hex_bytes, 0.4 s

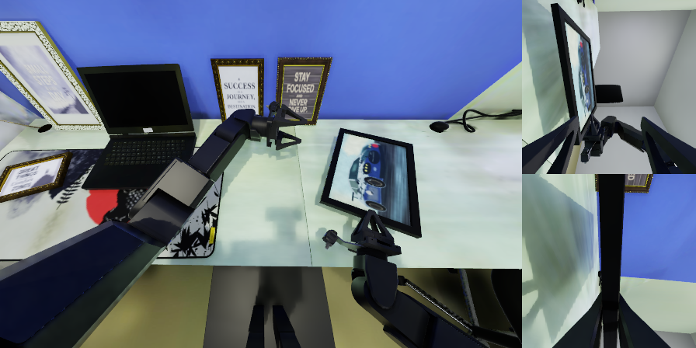R 278 403 109, 33 5 94, -4 -100 7, 15. L 107 323 326, 98 -1 -21, -2 -100 -2, 72. Base. Camera 495, -1 86 50, 100 1 0

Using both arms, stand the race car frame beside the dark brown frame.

9B28F6A1C7F6701849FFF7FE7538157FE7F27FE442800800800
